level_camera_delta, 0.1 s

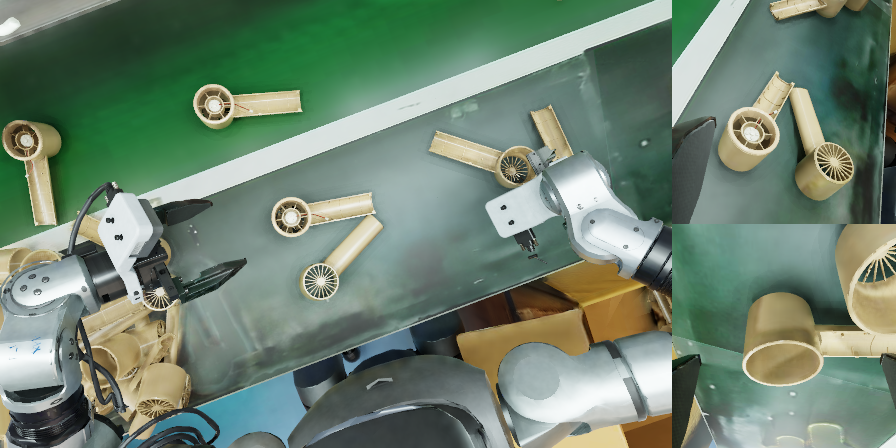R 301 600 41, 35 93 3, -39 12 91, 79. L -127 492 -15, 81 48 33, 53 -40 -75, 80. Camera 699, 0 100 0, 100 0 0

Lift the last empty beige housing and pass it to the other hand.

R468503486493496511501 L500500500500500500501
